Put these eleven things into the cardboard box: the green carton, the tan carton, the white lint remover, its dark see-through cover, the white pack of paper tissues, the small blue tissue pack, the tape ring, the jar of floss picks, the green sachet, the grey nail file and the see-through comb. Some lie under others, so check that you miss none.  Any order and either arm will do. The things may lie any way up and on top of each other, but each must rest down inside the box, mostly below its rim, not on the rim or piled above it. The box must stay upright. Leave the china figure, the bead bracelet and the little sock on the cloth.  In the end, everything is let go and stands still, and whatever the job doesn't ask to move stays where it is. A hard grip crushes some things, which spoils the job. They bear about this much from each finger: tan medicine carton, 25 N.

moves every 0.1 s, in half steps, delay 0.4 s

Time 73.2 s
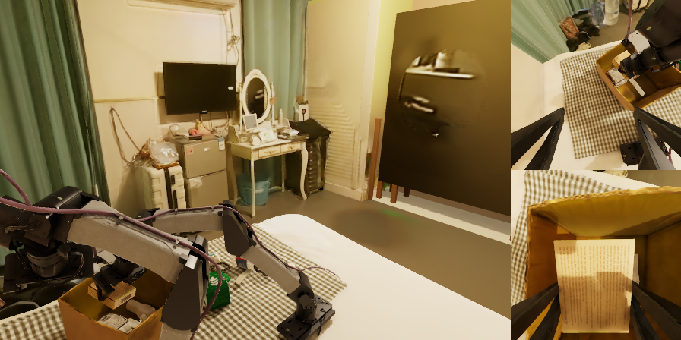C518 R396655434454589505543517588074 L393602386460576551587514548089

R475518509507506507500
R475520509507506507500
R477516509507504507500
R477510509509504508500
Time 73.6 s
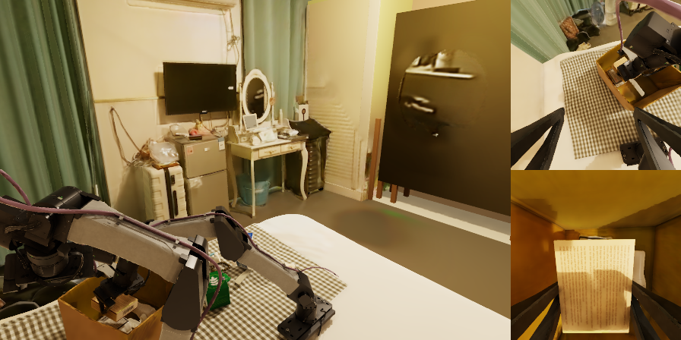C518 R397666434461592506546514588074 L393602386460576551587514548089

R477506509509504508500
R479506510509504508500
R480508509507504507500
R480508509507504507500
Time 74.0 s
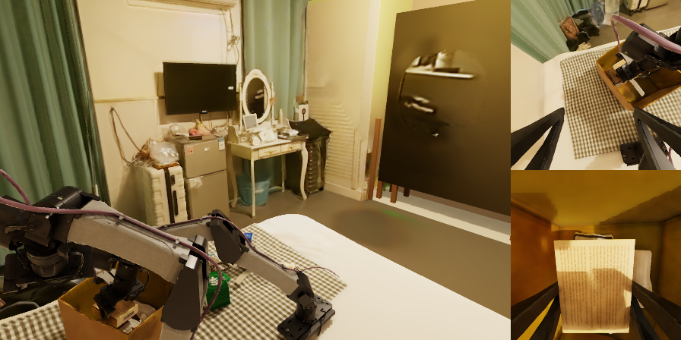C518 R396671434464593506546513588074 L393602386460576551587514548089

R480504509507504507500
R480498509507504510500
R477492509507504510500
R477486509506504511500
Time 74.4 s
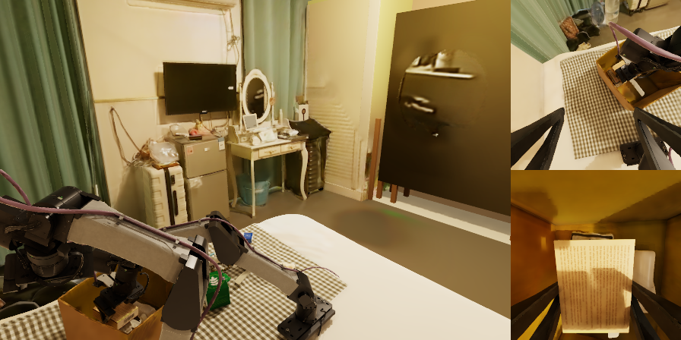C518 R396674434465593506547512588074 L393602386460576551587514548089

R477484509506504511500
R477484509507504513500
R479484507507504510500
R485486504506502508500
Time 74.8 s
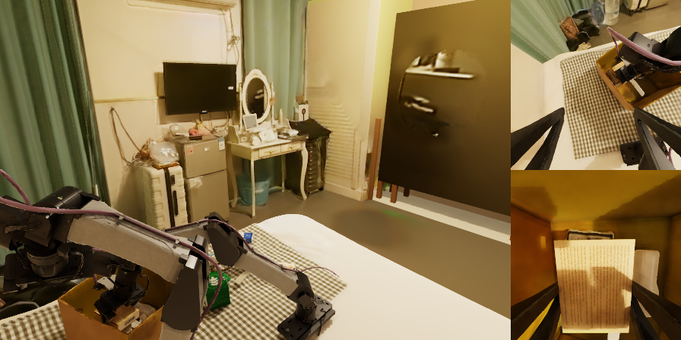C518 R397676435466594506547511588074 L393602386460576551587514548089

R490490502503502506500
R496494501
R499496501
hold
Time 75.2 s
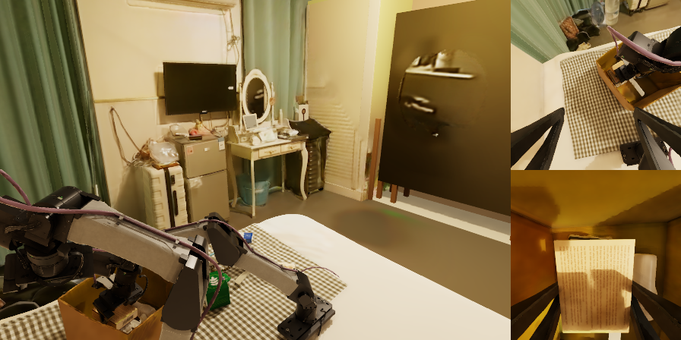C518 R395675435463593509548511587074 L393602386460576551587514548089

hold
R501498499500498500515
R501498499500498500515
R501498499500500500509
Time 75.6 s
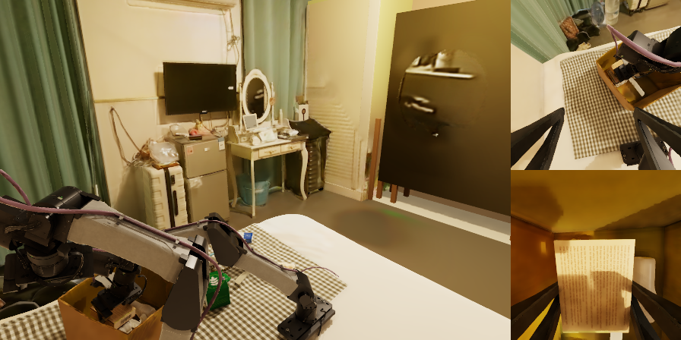C518 R394674436461592510548511587074 L393602386460576551587514548089

hold
hold
hold
R503488500
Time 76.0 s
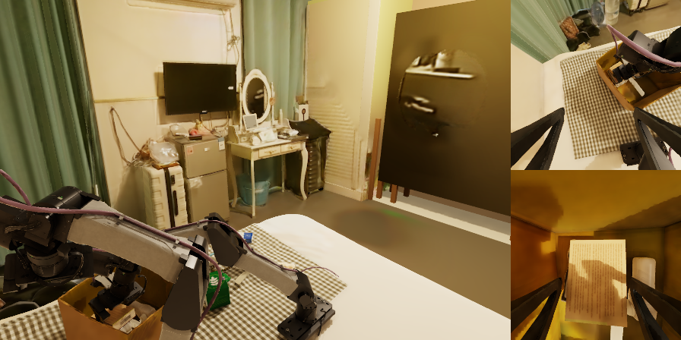C518 R393674436461592510548511587089 L393602386460576551587514548089

R503476500499498501500
R503452500500498506500
R500428500499498510500
R500390500499498518500
R497354500499498527500
R502336507499496530500
R510342515500494525500
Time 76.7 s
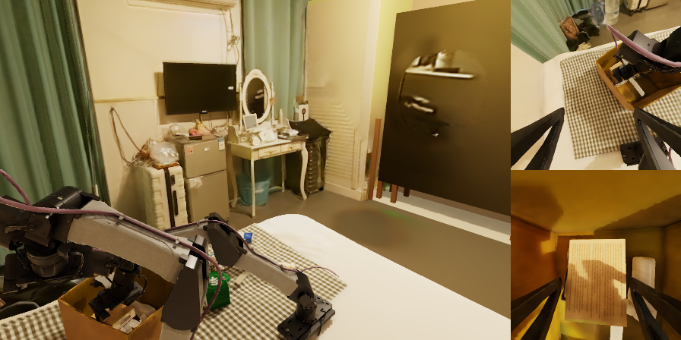C518 R394674436461592510548511587089 L393602386460576551587514548089

R527374535503490514495
R540404550506488503495
R556436571506486491495
R563458581507484484495
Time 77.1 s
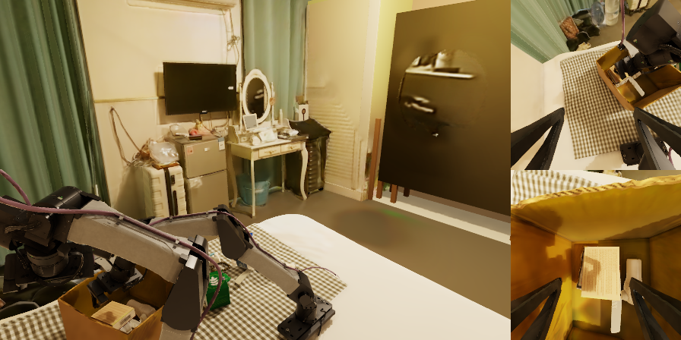C518 R393657436452587509546516587089 L393602386460576551587514548089

R562468568505484483495
R564476563504480482495
R566480559503478480495
R564478557504480482495
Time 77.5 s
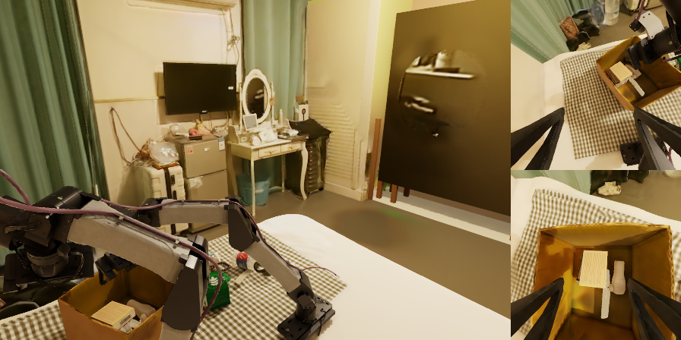C518 R397645443450586510543515589083 L393602386460576551587514548089

R567476563504480482495
R567474563503478483495
R566470561503478486495
R566474561501478484495
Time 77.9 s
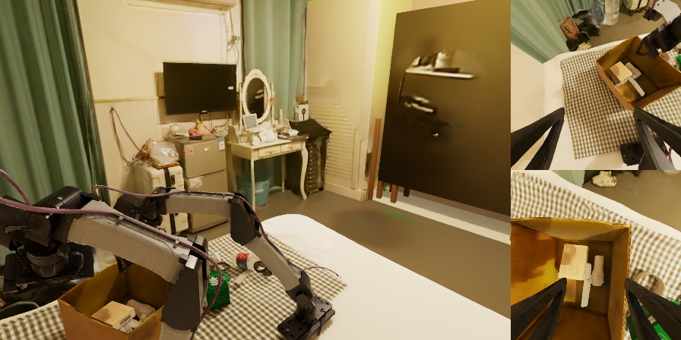C518 R405644455458590510539508592075 L393602386460576551587514548089

R566480561501478484495
R563486553500478483495
R562504552497478480495
R559518549495478479495
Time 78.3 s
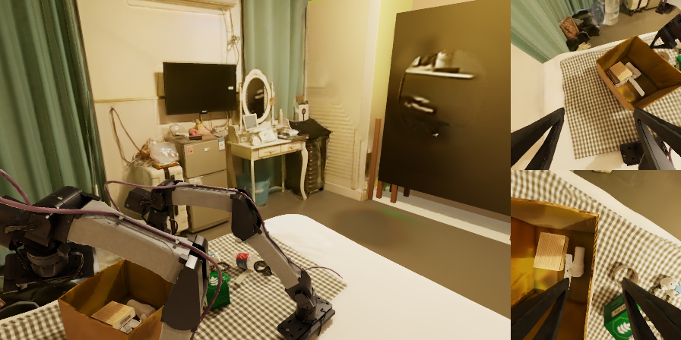C518 R414645467467594510534502594068 L393602386460576551587514548089

R551528542495480479495
R547552535493482476495
R543574528490484470495
R541592523487484468495
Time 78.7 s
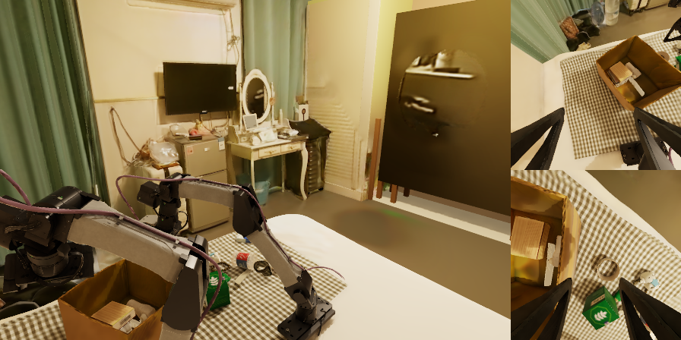C518 R422645478475596509527498596061 L393602386460576551587514548089

R541604526487486468495
R543600525485488472495
R540590525487488476495
R526564517490490485495
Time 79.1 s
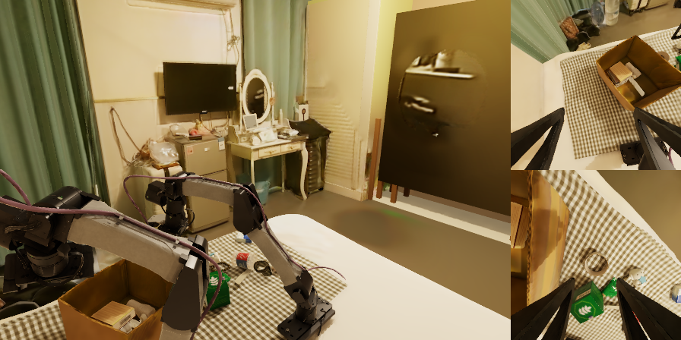C518 R428649485482598508521496598053 L393602386460576551587514548089

R520558514491490489495
R519552510493492490495
R520554511493494490495
R519552512493494490495
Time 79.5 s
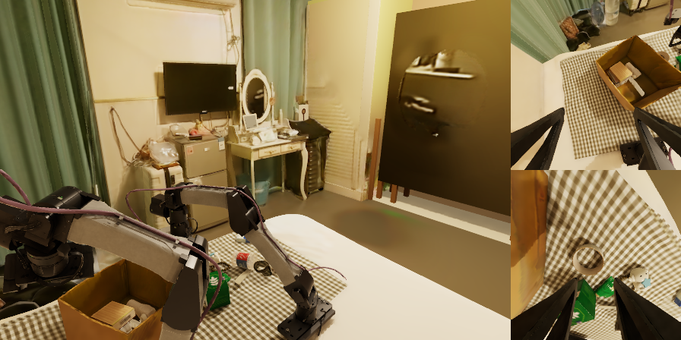C518 R433662490495600504517497599046 L393602386460576551587514548089

R519548510491496492495
R518544507491496492495
R518540504493496493500
R517538505494496492500
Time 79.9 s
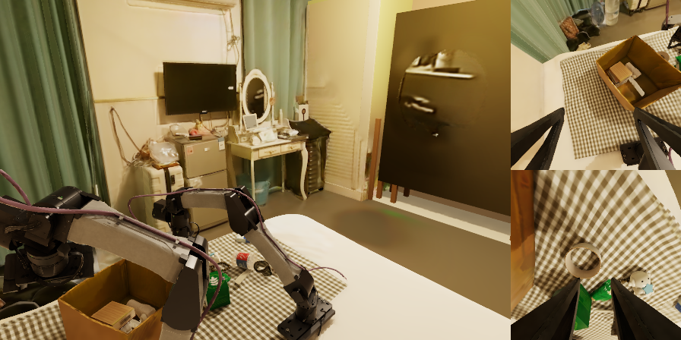C518 R435667492497600503514498599039 L393602386460576551587514548089

R518538504494496492500
R516534504493496493500
R518532501491498492500
R517528500491498492500
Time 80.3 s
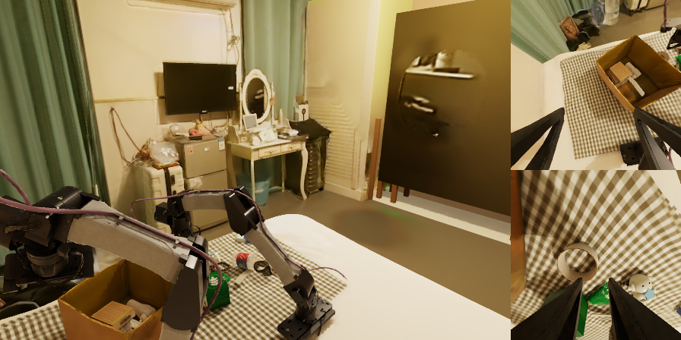C518 R435671493498600502513498599034 L393602386460576551587514548089

R516526498491498492500
R517524497491498492500
R515522496493498493500
R514520497493498493500
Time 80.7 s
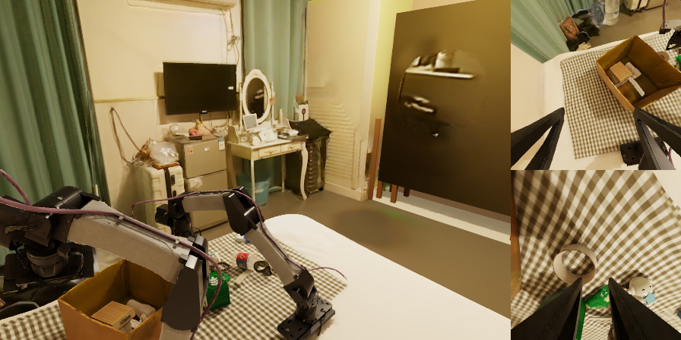C518 R436673494498600502512498599034 L393602386460576551587514548089

R514518497493498493500
R511514497494500494500
R508506494
R504498493
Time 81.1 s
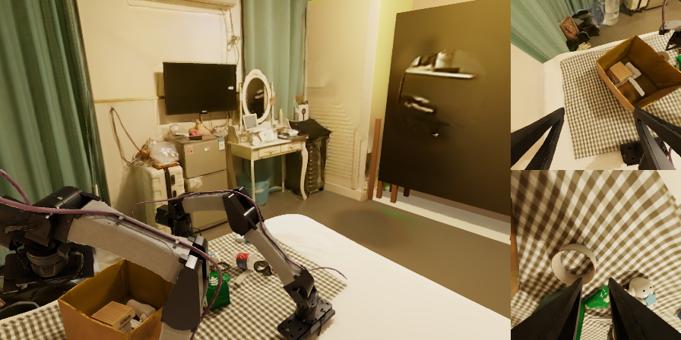C518 R436674494498600502511498599034 L393602386460576551587514548089

R503498494
R503498494
R501496496
hold
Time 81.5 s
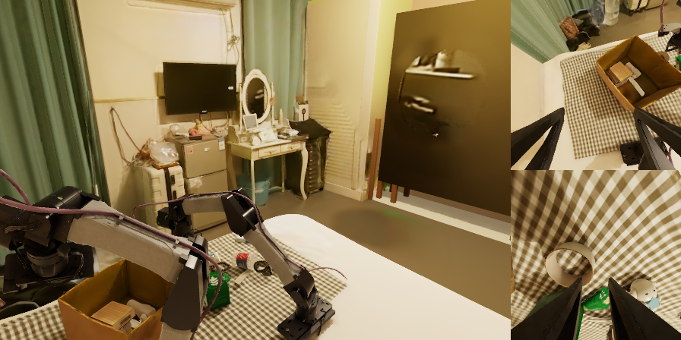C518 R437676495501600500511500599034 L393602386460576551587514548089

R500496500
R497496500
R497496500
R497496500
